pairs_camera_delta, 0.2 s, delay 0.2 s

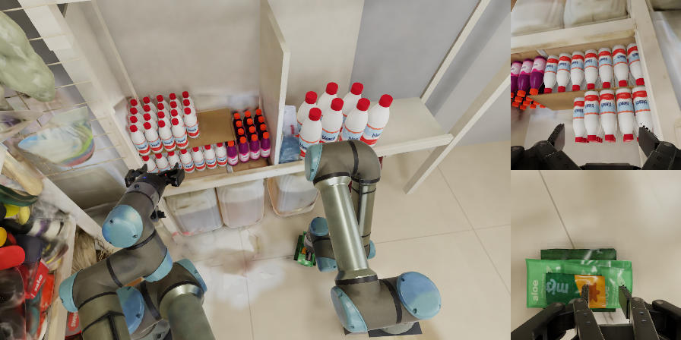R 247 384 1400, 0 55 83, -25 81 -53, 39. L -275 -11 882, -3 -43 90, -100 1 -2, 87. Camera 1477, 0 -55 -84

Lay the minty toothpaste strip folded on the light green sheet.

R: position x=+3 y=-25 z=-51 rotation rx=+0.3 ry=+0.1 rz=+0.0 grip=+31
